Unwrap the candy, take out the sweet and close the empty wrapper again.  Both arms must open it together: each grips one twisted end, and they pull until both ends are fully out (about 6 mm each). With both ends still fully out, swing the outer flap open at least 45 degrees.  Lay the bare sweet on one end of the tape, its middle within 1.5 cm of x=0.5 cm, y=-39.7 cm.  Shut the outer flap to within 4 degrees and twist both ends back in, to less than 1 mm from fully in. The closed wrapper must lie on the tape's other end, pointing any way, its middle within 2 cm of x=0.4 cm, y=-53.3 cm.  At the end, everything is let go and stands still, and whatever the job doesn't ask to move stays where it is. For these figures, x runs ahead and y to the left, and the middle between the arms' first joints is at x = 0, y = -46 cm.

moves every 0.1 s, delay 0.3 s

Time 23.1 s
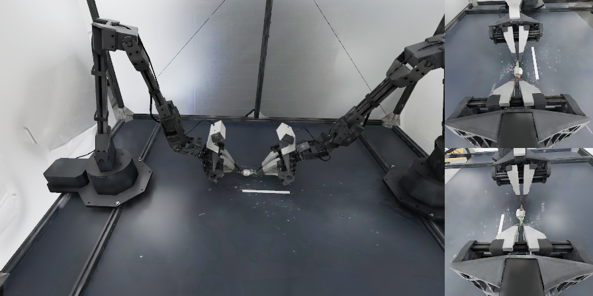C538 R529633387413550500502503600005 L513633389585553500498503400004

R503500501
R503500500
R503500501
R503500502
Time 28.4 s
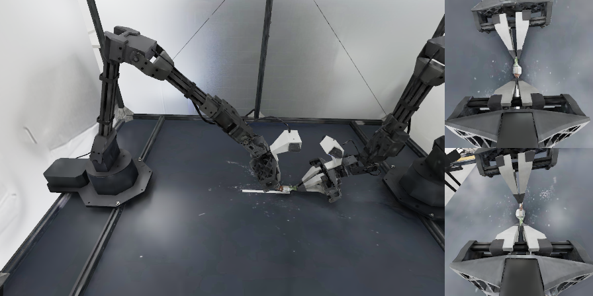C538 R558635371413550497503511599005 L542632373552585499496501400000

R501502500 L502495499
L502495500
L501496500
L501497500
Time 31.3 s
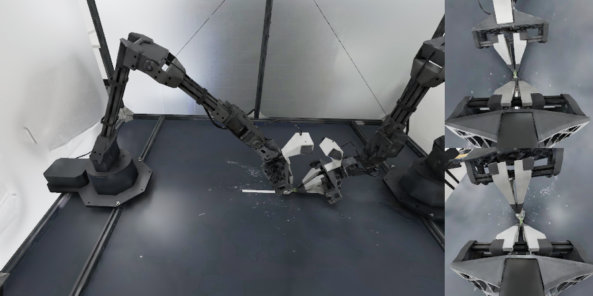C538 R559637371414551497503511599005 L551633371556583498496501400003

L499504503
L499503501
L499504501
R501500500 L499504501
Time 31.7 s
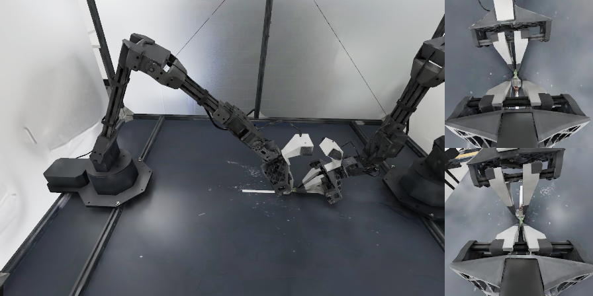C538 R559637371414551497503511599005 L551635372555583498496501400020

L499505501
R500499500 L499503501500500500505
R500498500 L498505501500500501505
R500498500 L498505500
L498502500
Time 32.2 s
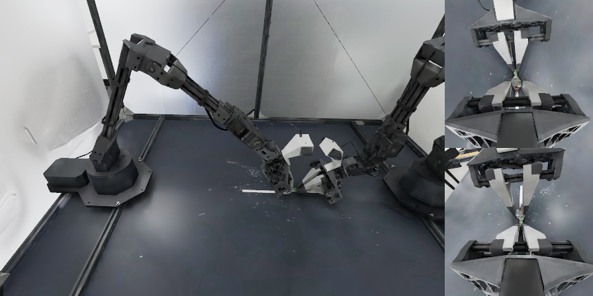C538 R559637371414551496503511599005 L552635372555583498496501400021

hold
hold
hold
hold
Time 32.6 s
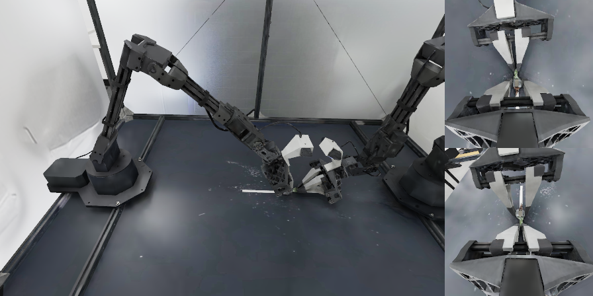C538 R559637371414551496503511599005 L551636372555584498496501400026

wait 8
L499496499
L500491500
L500489501
L501486501
L503486500
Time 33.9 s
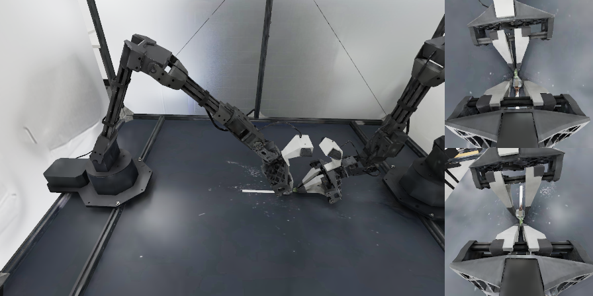C538 R559637371415552497503511599005 L551636372554584498496501400026

L505485500500499497500
L505485500500500496475
L506484499500500496475
L505487499500500497484
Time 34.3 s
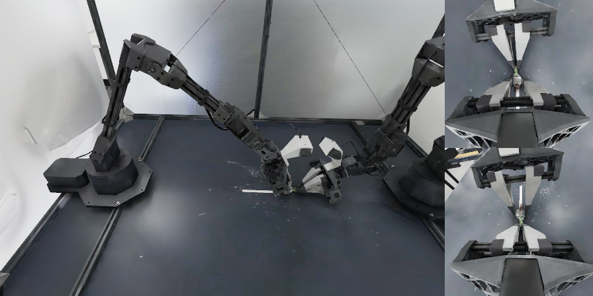C538 R559637371414552497503511599005 L550636372552586499496501400026

R499500498 L504492501
L505492502
L505492501
L504493500
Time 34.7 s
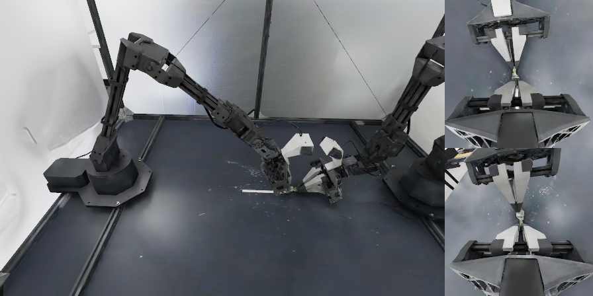C538 R559636371414552497504511599005 L550634372553585499495501400000

L504497499
L504500500
L503503499
L502506499
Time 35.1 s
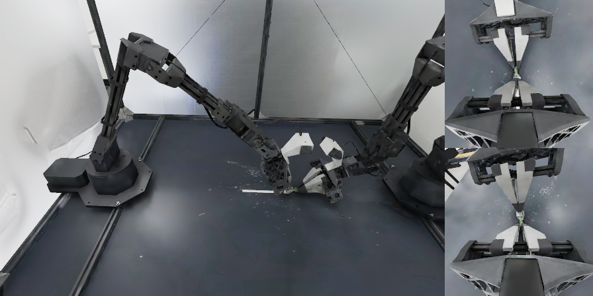C538 R559636371414552497503511599005 L550634372553585499496501400000

L501509499
L500511499
L499511500
L499510500
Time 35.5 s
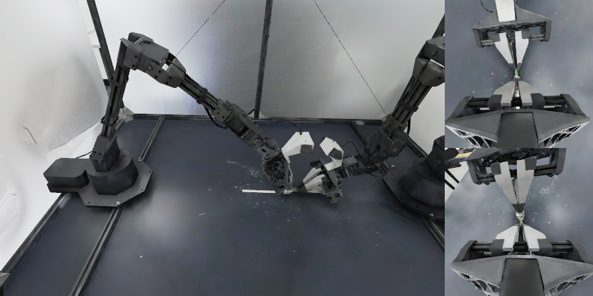C538 R559636371414552497503511599005 L551633372555583499496501400000

L498509500
L498509499
L498509500
L497509500500500502520
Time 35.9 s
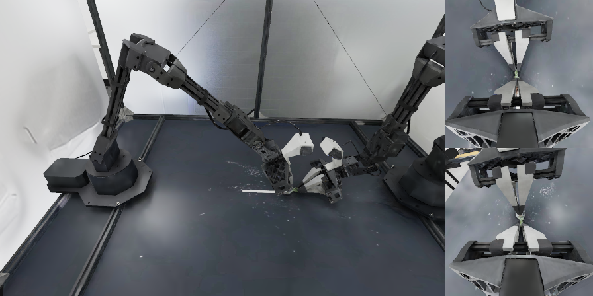C538 R559636371414552497503511599005 L552634372555583499496501400000

L497508500500500502520
L497508500500500502515
L497507500
L498503500
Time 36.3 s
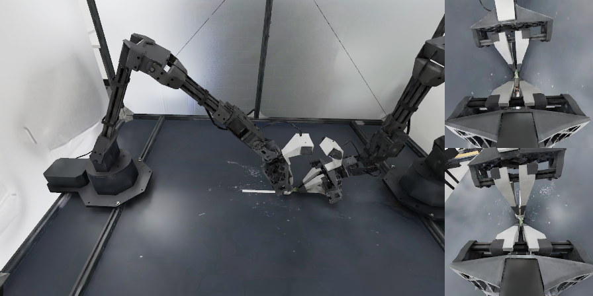C538 R559636371414552497503511599005 L552635372556583499496501400012

hold
hold
R500500500
L499501500
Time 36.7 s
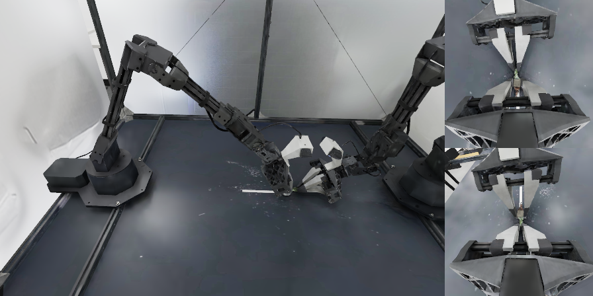C538 R559636371414551497503511599005 L551636372555584499496501400020

L499502500500500500505
R500499500 L499502500500500500505
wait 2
L499502500
L499503500
hold
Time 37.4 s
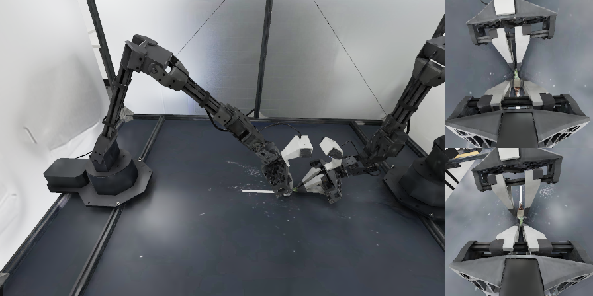C538 R559636371414552497503511599005 L551636372555584499496501400024

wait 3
L499501500500500500486
L499501500500500500486
L500500500500500500492
L500499500500500500494
L500499500500500500494
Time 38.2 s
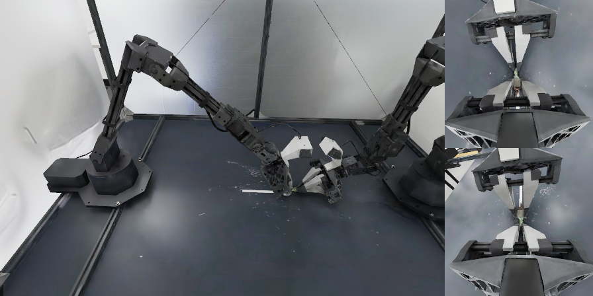C538 R559636371415552497503511599005 L551637372555584499496501400017

L500499500500500500494
L500495500
L500491500
L496482500
L492472500
L494475500
R503504500 L497482500
R505506500 L500488500
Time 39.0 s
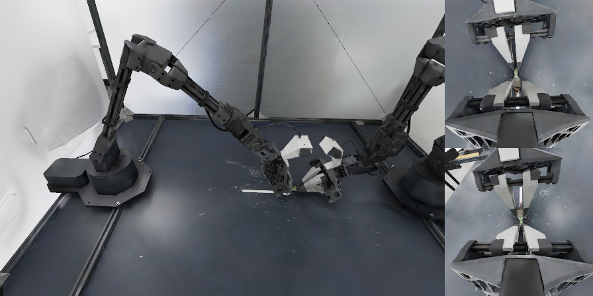C538 R558635371414550497503511599005 L551635372554584499496501400017

R506507500500500497496 L500488500
R506507500500500497496 L500488500
R505506500 L500489500
R506507500500500497496 L500489500
R505507500500500497496 L501489499
R506507499500500497496 L501489499
R506507500500500497496 L501489499
R506508499500500497496 L500489499
R506508500500500496496 L501490499
R506508499500500496496 L501491499
